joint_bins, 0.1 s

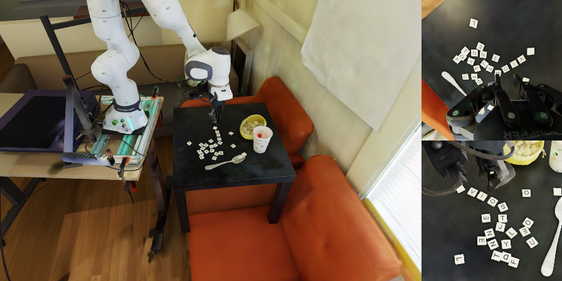R joints -15 3 7 -149 -7 151 20, 426 -64 120, -4 -5 -100, 36 93 -6, 30. Camera 445 -964 888, -3 71 -70, 100 5 0

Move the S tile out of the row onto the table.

127 135 127 131 128 133 128 89
